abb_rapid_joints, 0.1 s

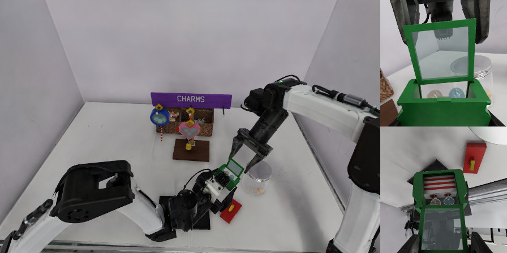R joints 28 106 95 -83 -36 67, 248 -160 187, -32 49 -81, -69 -71 -16, 52. L joints -74 137 66 72 -31 15, 236 -125 107, 72 -69 2, -67 -70 -25, 74. Camera -163 -11 691, 75 0 -67, 2 -100 2
T_ROB_R: MoveAbsJ [27.6,106.1,94.6,-82.6,-35.6,67.4], vmax, fine, tool0;
T_ROB_R: g_MoveTo 52.2;
T_ROB_L: MoveAbsJ [-74.4,136.6,65.9,71.9,-31.0,15.1], vmax, fine, tool0;
T_ROB_L: g_MoveTo 74.0;

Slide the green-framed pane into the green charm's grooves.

T_ROB_R: MoveAbsJ [27.0,105.0,92.9,-81.0,-36.0,67.0], vmax, fine, tool0;
T_ROB_R: g_MoveTo 48.6;
T_ROB_L: MoveAbsJ [-74.4,136.6,65.8,71.9,-31.0,15.1], vmax, fine, tool0;
T_ROB_L: g_MoveTo 68.3;
